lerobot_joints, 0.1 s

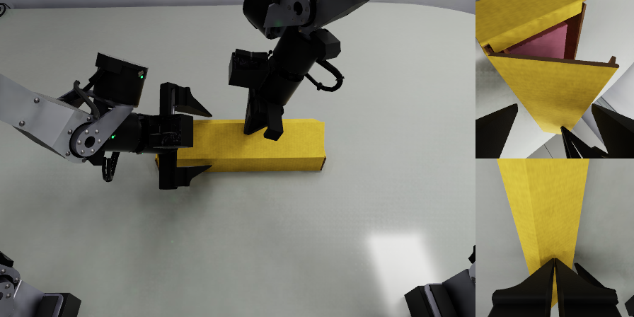R joints 36 108 72 -40 -17 -51, 283 -17 86, 1 37 -93, -100 1 -1, 0. L joints -30 91 27 24 20 66, 277 59 66, 44 -65 -62, 81 -2 59, 87. Camera -88 8 471, 62 -1 -78, -2 -100 0
{"right_j1.pos": 36.0, "right_j2.pos": 108.4, "right_j3.pos": 72.1, "right_j4.pos": -39.9, "right_j5.pos": -17.4, "right_j6.pos": -50.7, "right_grip.pos": 0, "left_j1.pos": -30.0, "left_j2.pos": 91.3, "left_j3.pos": 26.5, "left_j4.pos": 23.7, "left_j5.pos": 19.5, "left_j6.pos": 65.7, "left_grip.pos": 99}

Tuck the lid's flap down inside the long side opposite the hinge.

{"right_j1.pos": 36.2, "right_j2.pos": 108.5, "right_j3.pos": 72.8, "right_j4.pos": -40.8, "right_j5.pos": -17.4, "right_j6.pos": -50.3, "right_grip.pos": 0, "left_j1.pos": -30.0, "left_j2.pos": 92.3, "left_j3.pos": 25.9, "left_j4.pos": 25.9, "left_j5.pos": 18.8, "left_j6.pos": 65.5, "left_grip.pos": 83}
